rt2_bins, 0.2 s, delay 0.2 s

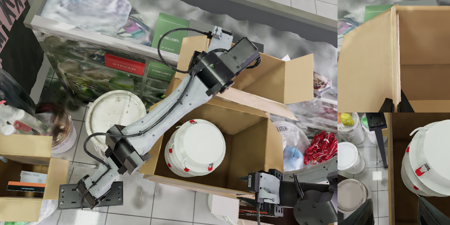R -11 -99 287, 15 62 -77, 98 -21 2, 45. L 352 -26 300, 67 -11 -73, -23 -97 -7, 4. Camera -5 206 892, 31 -19 -93, -6 -98 18

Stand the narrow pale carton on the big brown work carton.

0 128 128 128 128 128 128 141 128 127 129 127 127 128 142
